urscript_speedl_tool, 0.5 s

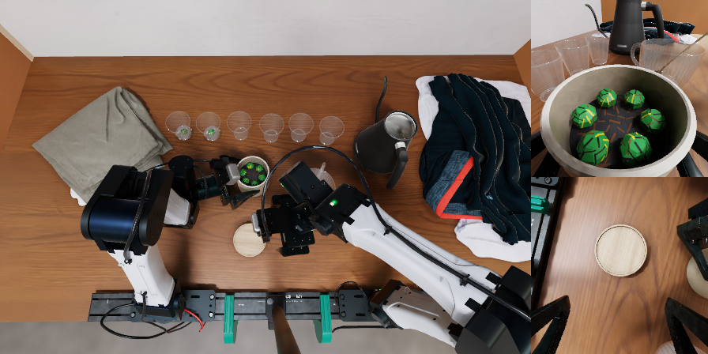R 31 683 108, -48 87 -9, -16 2 99, 87. L -38 733 259, 92 21 33, 33 -1 -94, 88. Camera 786, 0 94 33, 100 0 0

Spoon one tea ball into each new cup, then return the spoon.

speedl(in_tool([-0.130, -0.002, -0.165, -0.58, -0.10, 1.21]), a=5) # right
rq_move(121) # right
speedl(in_tool([0.000, 0.000, 0.000, 0.00, 0.00, 0.00]), a=5) # left
rq_move(41) # left
